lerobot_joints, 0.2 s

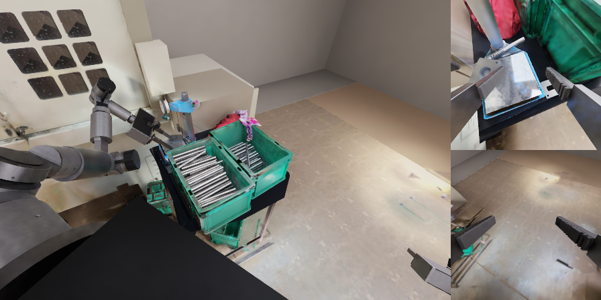R joints 114 -78 -85 -78 17 54 -8, 665 -388 -30, 76 2 -65, 0 -100 -4, 92. L joints -126 -62 52 -70 -44 114 74, 555 596 93, 43 -54 -72, -75 -66 5, 63. Torso joints 536. Base. Head 33 42. Camera 132 30 644, 62 40 -67, 54 -84 0
{"right_j1.pos": 113.7, "right_j2.pos": -78.2, "right_j3.pos": -85.0, "right_j4.pos": -78.0, "right_j5.pos": 17.4, "right_j6.pos": 53.9, "right_j7.pos": -8.1, "right_grip.pos": 100, "left_j1.pos": -126.1, "left_j2.pos": -61.5, "left_j3.pos": 52.0, "left_j4.pos": -70.2, "left_j5.pos": -44.2, "left_j6.pos": 113.6, "left_j7.pos": 74.2, "left_grip.pos": 68, "t1.pos": 536.3, "forward.pos": 0.0, "left.pos": 0.0, "turn_left.pos": 0.0, "pan.pos": 32.9, "tilt.pos": 41.9}

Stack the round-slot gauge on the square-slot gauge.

{"right_j1.pos": 113.7, "right_j2.pos": -78.2, "right_j3.pos": -85.0, "right_j4.pos": -78.0, "right_j5.pos": 17.4, "right_j6.pos": 53.9, "right_j7.pos": -8.1, "right_grip.pos": 100, "left_j1.pos": -126.1, "left_j2.pos": -61.5, "left_j3.pos": 52.0, "left_j4.pos": -70.2, "left_j5.pos": -44.2, "left_j6.pos": 113.6, "left_j7.pos": 74.2, "left_grip.pos": 68, "t1.pos": 536.3, "forward.pos": 3.9, "left.pos": 4.9, "turn_left.pos": 0.0, "pan.pos": 32.8, "tilt.pos": 41.9}
